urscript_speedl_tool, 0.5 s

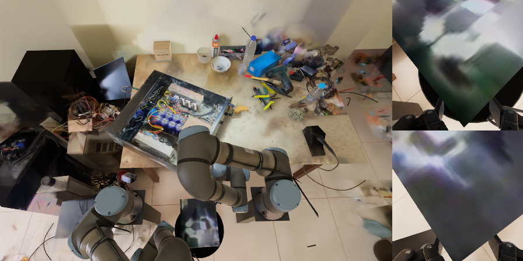R 77 1254 196, -7 94 -34, -84 12 53, 67. L -75 1258 -34, 27 86 43, 78 7 -62, 67. Camera 1075, -1 88 47, 100 1 0

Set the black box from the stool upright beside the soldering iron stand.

speedl(in_tool([-0.002, -0.003, 0.000, 0.00, 0.00, 0.00]), a=5) # right
rq_move(74) # right
speedl(in_tool([-0.001, 0.001, -0.001, -0.01, 0.00, 0.00]), a=5) # left
rq_move(76) # left
